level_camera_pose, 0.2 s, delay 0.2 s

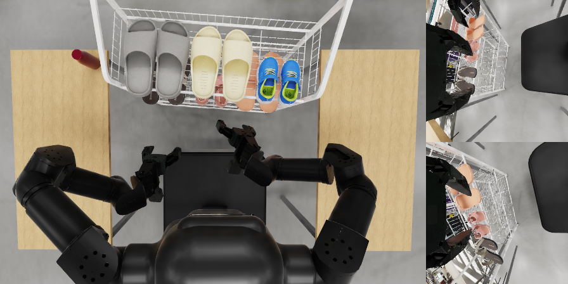R 66 1249 11, -21 85 49, -92 -34 19, 94. L -197 1202 -88, 14 89 43, -99 14 3, 94. Camera 1109, -1 100 -6, 100 1 0
R517812253479585549408466519094 L451801228514589543401514503094

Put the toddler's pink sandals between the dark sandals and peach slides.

R518810248479585549408466519094
